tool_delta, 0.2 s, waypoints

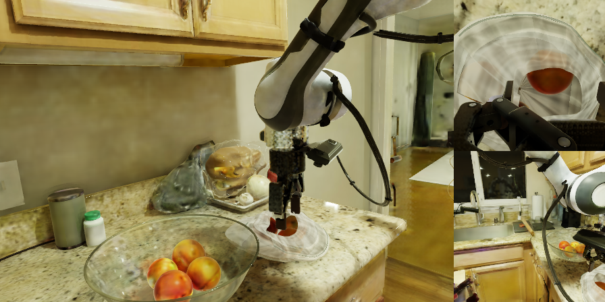R 118 283 637, 0 100 0, -52 0 -86, 88. Camera 364, -1 18 98, 100 7 0

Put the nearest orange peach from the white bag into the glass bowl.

R503500534500500500500
